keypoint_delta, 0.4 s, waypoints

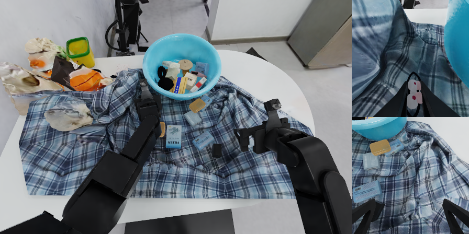R 237 443 214, -19 71 68, 96 0 27, 99. L -125 554 423, -21 50 84, 97 0 24, 19. Base. Camera 568, 0 87 50, 100 0 0

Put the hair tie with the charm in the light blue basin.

R500500500 L500500500493500498507500502 B500500500
